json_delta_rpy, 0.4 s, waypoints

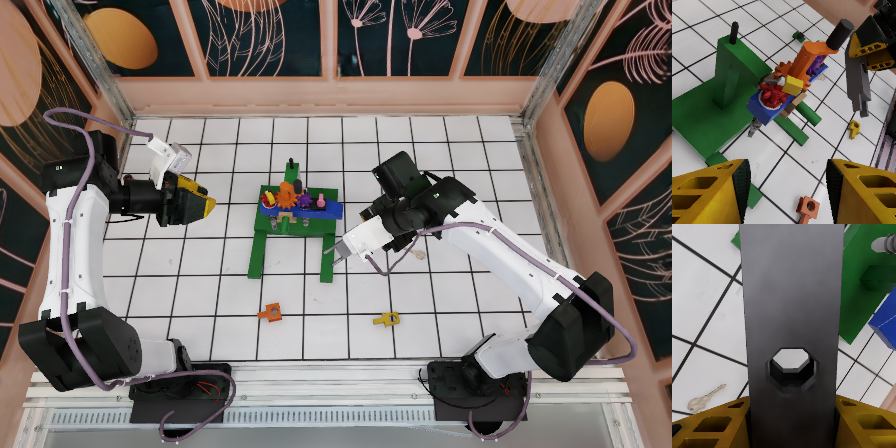R 261 -92 194, 30 33 -89, 71 54 44, 34. L 269 223 295, 31 -80 -51, -76 -53 38, 39. Camera -167 -5 967, 49 -1 -87, -1 -100 1

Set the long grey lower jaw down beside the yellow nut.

{"right": {"position": {"x": -32.5, "y": -11.6, "z": -87.7}, "rotation": {"roll": -5.3, "pitch": 18.7, "yaw": -5.6}, "grip": 0.00}, "left": {"position": {"x": 10.8, "y": 65.5, "z": -12.6}, "rotation": {"roll": 0.7, "pitch": -8.7, "yaw": 11.2}}}
